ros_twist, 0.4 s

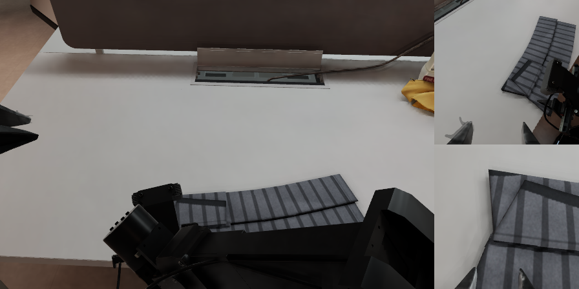R 301 71 41, 69 17 -71, 25 -97 2, 32. L 306 243 287, 50 -67 -55, -80 -61 1, 36. Camera -33 -36 608, 71 5 -70, 7 -100 0

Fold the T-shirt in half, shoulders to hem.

right_twist: {linear: {x: -0.001, y: 0.001, z: -0.004}, angular: {x: 0.00, y: 0.01, z: 0.01}}
right_gripper: {position: 0.031}
left_twist: {linear: {x: 0.000, y: 0.000, z: 0.001}, angular: {x: 0.00, y: 0.00, z: 0.00}}
left_gripper: {position: 0.037}
